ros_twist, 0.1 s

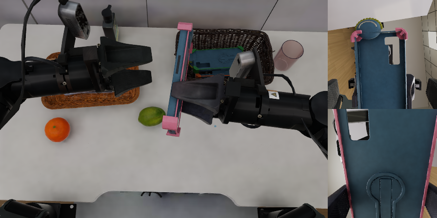R 188 -26 466, 12 99 -3, 15 -5 -99, 80. L 236 33 478, 15 -99 -1, -16 -3 99, 100. Camera 3 1 907, 35 0 -94, 2 -100 1

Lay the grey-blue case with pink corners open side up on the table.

right_twist: {linear: {x: -0.024, y: 0.005, z: 0.011}, angular: {x: 0.05, y: -0.07, z: 0.05}}
right_gripper: {position: 0.039}
left_twist: {linear: {x: 0.000, y: 0.000, z: 0.000}, angular: {x: -0.01, y: 0.01, z: -0.02}}
left_gripper: {position: 0.100}
